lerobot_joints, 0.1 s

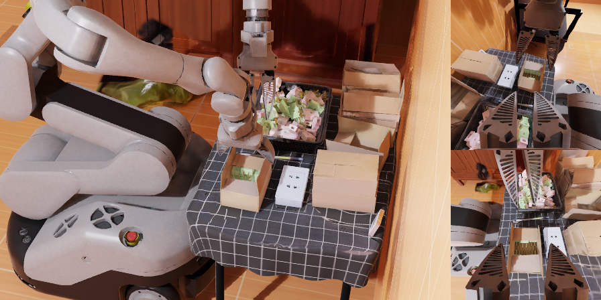R joints 72 -61 -145 -115 52 -18 39, 433 -136 120, 0 47 -88, 100 0 0, 119. L joints -67 49 132 -125 -88 31 -6, 430 -8 154, 14 -51 -85, -96 -26 0, 42. Base. Camera 736 -1509 1262, -20 76 -63, 97 25 0
{"right_j1.pos": 71.7, "right_j2.pos": -61.1, "right_j3.pos": -145.5, "right_j4.pos": -114.5, "right_j5.pos": 52.4, "right_j6.pos": -17.5, "right_j7.pos": 39.2, "right_grip.pos": 99, "left_j1.pos": -67.3, "left_j2.pos": 48.8, "left_j3.pos": 131.7, "left_j4.pos": -125.3, "left_j5.pos": -87.8, "left_j6.pos": 31.2, "left_j7.pos": -5.8, "left_grip.pos": 35, "forward.pos": 0.0, "left.pos": 0.0, "turn_left.pos": 0.0}

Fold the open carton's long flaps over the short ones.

{"right_j1.pos": 69.9, "right_j2.pos": -60.4, "right_j3.pos": -145.3, "right_j4.pos": -113.8, "right_j5.pos": 52.3, "right_j6.pos": -16.8, "right_j7.pos": 38.1, "right_grip.pos": 99, "left_j1.pos": -67.3, "left_j2.pos": 48.8, "left_j3.pos": 131.7, "left_j4.pos": -125.3, "left_j5.pos": -87.8, "left_j6.pos": 31.2, "left_j7.pos": -5.8, "left_grip.pos": 37, "forward.pos": 0.0, "left.pos": 0.0, "turn_left.pos": 0.0}
